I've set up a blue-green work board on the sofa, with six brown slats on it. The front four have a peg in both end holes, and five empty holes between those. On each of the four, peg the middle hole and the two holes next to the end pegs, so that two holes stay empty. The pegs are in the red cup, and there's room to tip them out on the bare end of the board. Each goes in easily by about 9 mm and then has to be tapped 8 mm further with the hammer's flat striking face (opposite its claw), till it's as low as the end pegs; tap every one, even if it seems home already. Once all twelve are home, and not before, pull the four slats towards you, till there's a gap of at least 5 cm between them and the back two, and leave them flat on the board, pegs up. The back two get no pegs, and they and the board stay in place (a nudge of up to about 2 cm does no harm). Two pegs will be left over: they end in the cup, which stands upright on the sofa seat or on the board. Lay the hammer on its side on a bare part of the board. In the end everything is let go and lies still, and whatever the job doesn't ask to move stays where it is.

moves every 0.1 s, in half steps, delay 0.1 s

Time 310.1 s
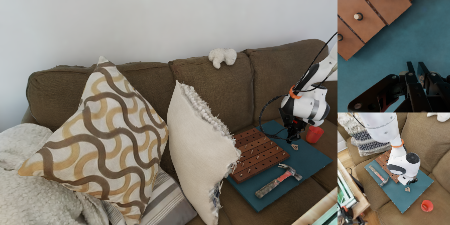C537 R681704463499600499522502598013e668541413

R507534503
R507532503
R504532501
R504532501
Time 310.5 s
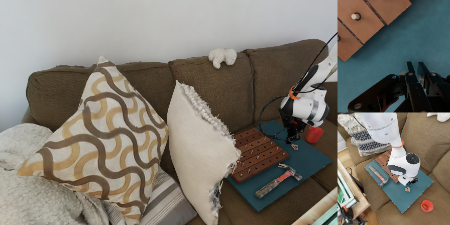C537 R681706464499600499522502598013e668542413

R504530501
R506530501
R506530501
R510528498
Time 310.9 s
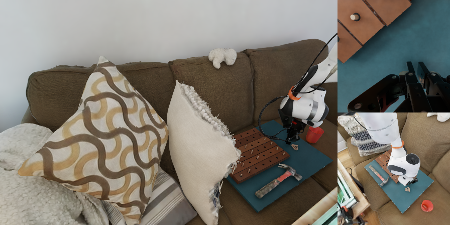C537 R681706464499600499522501598013e668543413

R512528498
R514526497
R516526497
R520526496
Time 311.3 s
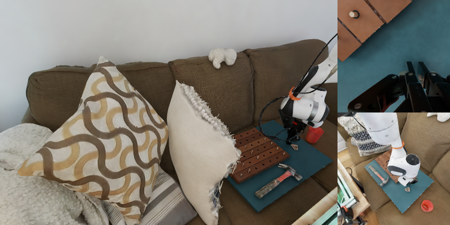C537 R682706464499600499522501598013e669543413

R522526496
R524526496
R525526493
R525524493
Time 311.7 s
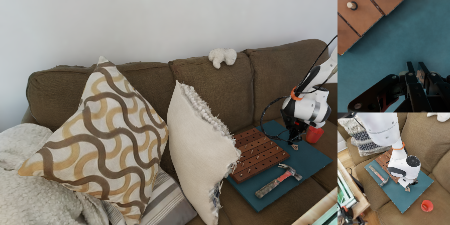C537 R685707463499600499522501597013e671543413

R525524493
R523524492
R519524492
R515524493501498492500
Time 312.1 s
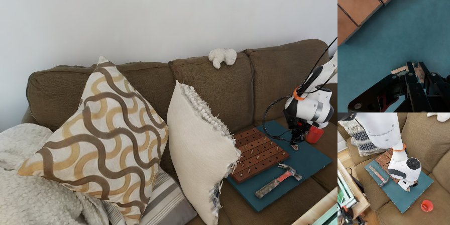C537 R688707463499600499522501597013e672544413

R511524494500498488500
R509522492495498472500
R511520492492498457500
R507518495490500445500
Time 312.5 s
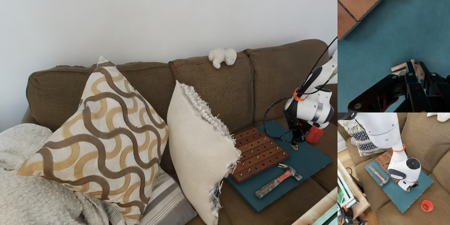C537 R690707462505600498522501598013e665545413

R500516500489500439500
R501514508488500437500
R510512512490498437500
R520510519492498436500
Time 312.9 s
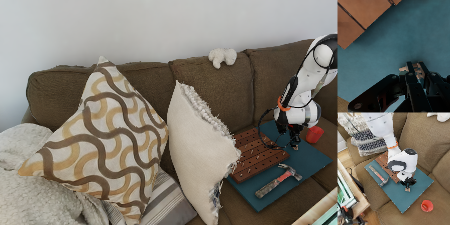C537 R686707459531595489522504597013e640552408

R526508522492498434500
R529508525497496450500
R528510529502494465500
R527508527504496477500
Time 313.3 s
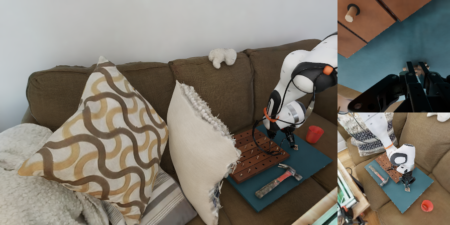C537 R686708459550585486523503597013e625562402

R527504525503498483500
R523500524502498487500
R519502523502496487500
R514504520502496489500
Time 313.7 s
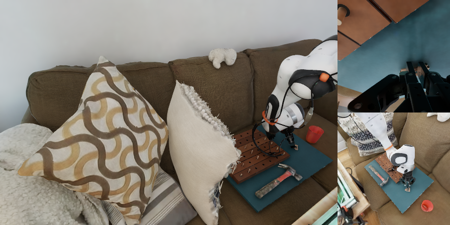C537 R688709460552584486523502597013e623565401

R514502520502496489500e504516501
R514502520502498489500e504516501
R512504520502498491500
R509504517503498493500
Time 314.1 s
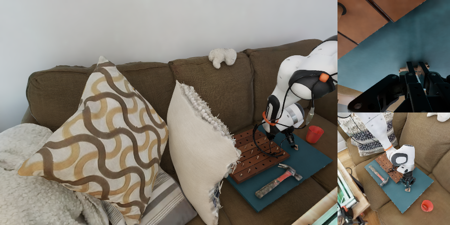C537 R689709461554583487522501598013e624565401

R506502511
R505500505
R503502504
R502502502
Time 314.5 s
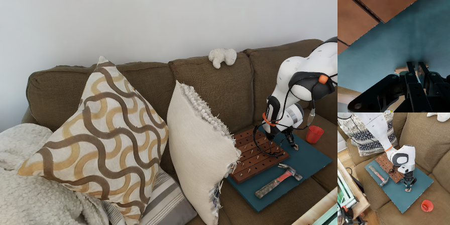C537 R689709462555582487522501598013e624566401

hold
hold
R502480502500500502500
R504458501501500504500
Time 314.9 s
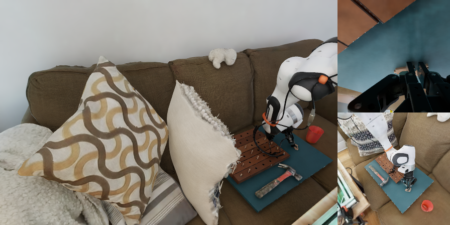C537 R690708462556582488522500598013e624565401

R512442498504500520500
R513430492507500535500
R515422481508500551500
R509416474509502561500
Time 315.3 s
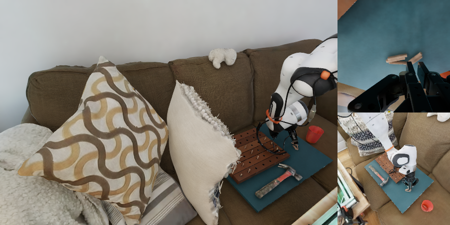C537 R695704464550586491521498598013e631559404

R503412473510502567500
R495406474512502567500
R484420479510500551500
R472434483508498533500
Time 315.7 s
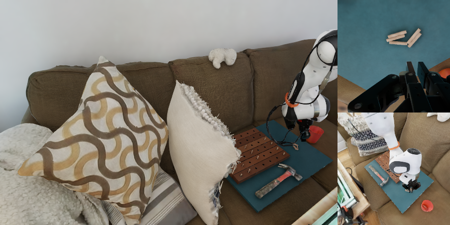C537 R701696463525597493524501597013e649543410

R462452483505496517500
R456470480504494509500
R458480479503494506500
R470482479503496506500
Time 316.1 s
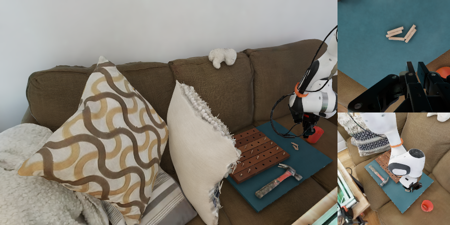C537 R699693463519598496523500597013e658535410

R482482479
R492484481
R501488486
R502494491
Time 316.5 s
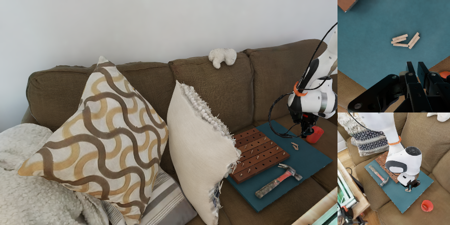C537 R696690461517598497522500598013e657532409

hold
R502504502
R503506504
R503506504
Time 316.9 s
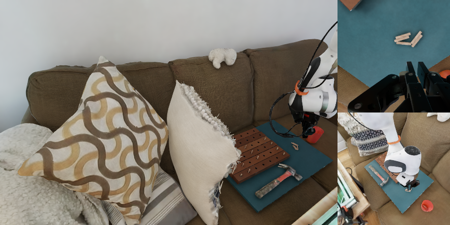C537 R696690460517599496522500597013e657531409

R503506504
R503506504
R503506504
R501506504
R501506504
R501506506
R501506506
R492518514500512502500
R484530521503524506500
R476540527504536509500
R475546527504544511500
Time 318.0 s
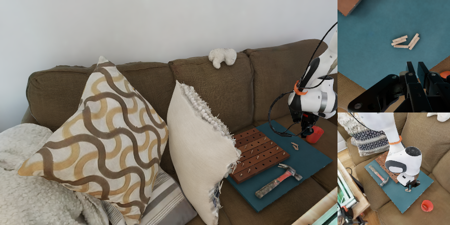C537 R694692462514599497530498595013e658534410

R473546529502546512500
R473546529503548514500
R471546532503548514500
R471546530503548514500
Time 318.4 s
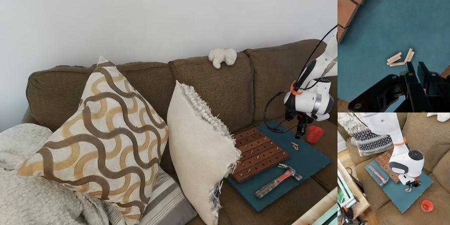C537 R691698467508600498550498587013e660539412

R473546529502544512500
R474542525502540512500
R478536522502534510500
R482532513499524506500
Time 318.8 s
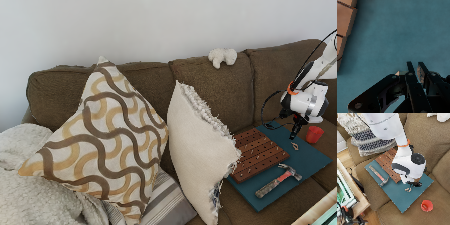C537 R687704470502600501566498575013e662544413

R489528508499516504500
R493524503496510503500
R494522501496506503500
R494518501496506503500
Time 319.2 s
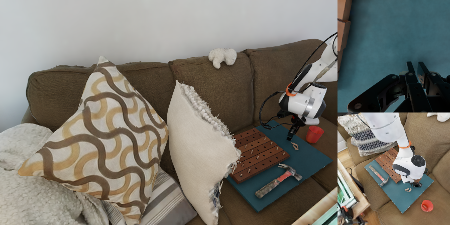C537 R687707471501600501569499572013e663547414

R494516499496504503500
R494514499496504503500
R494512499
R494512499
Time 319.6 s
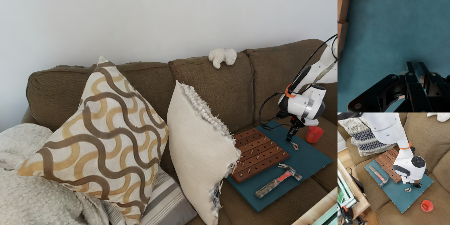C537 R687708472501600501569499572013e663549414

R494510499
R493510497
R493510497
R495508497
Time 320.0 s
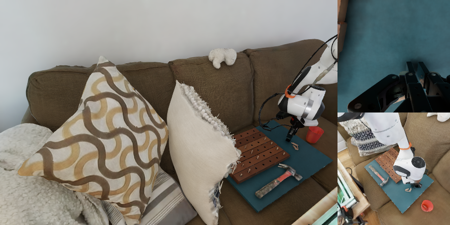C537 R687709472501600501569499572013e663550414

R495508497
R496506499
R494506499
R493504497
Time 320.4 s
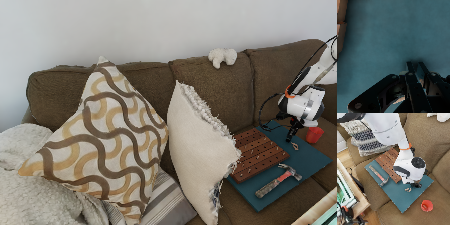C537 R687710472500600501570499572013e663550414

R495504497
R498502498
hold
hold
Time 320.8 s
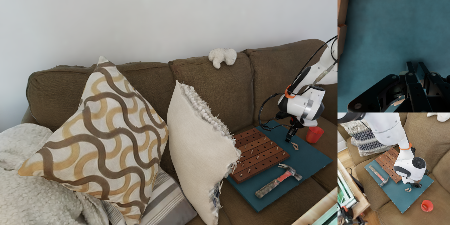C537 R686710472499600500571500571013e664550414

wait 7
R503502495
R505502493
R506502489
R510502486
R513502483
R516502479
R520502476
R523502471
R528502466
R532502464
R535502461
R537502459
R539502456497500494500
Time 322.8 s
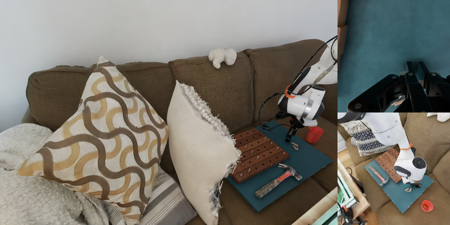C537 R687710471499600500571501570013e663550414

R537502457492500491500
R535500459482498481500
R533498459472500469500
R527498469464500460500
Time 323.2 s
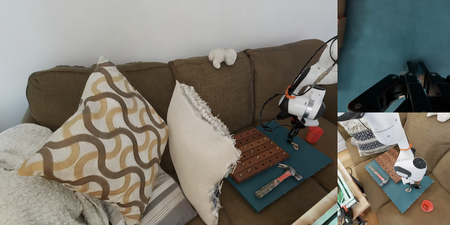C537 R689710468504600492571503570013e658552414

R516498485463498456500
R511498502465496456500
R514498510466498458500
R521498512466498458500
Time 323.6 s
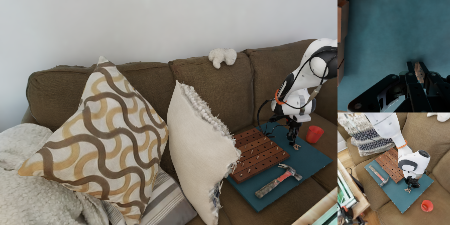C537 R689708464525593472571503570013e644559411

R525500516466498460500
R524504518478498471500
R522510518489498484500
R519510515497500493500
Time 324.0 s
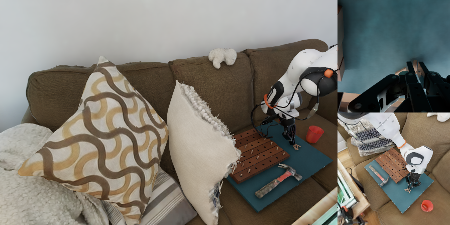C537 R690709464540582459571501570013e640570409

R516504511e526506509
R516502511e526496509
R512504510
R505504507
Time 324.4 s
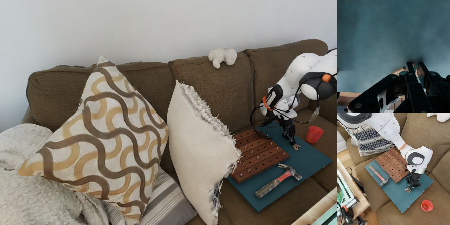C537 R692709465543580459571499571013e641572409

R501506506
R498504502
R496504501
R496504501
